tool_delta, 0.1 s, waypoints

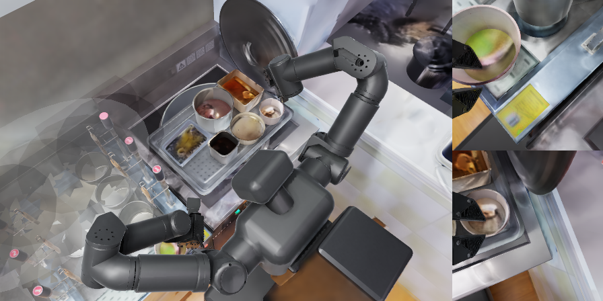R 237 1063 851, 22 95 24, 43 13 -89, 20. L -152 1254 297, -21 98 3, 98 21 2, 27. Camera 1331, 0 87 49, 100 0 0

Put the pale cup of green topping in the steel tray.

R500500500500499500501 L498501520500500500501
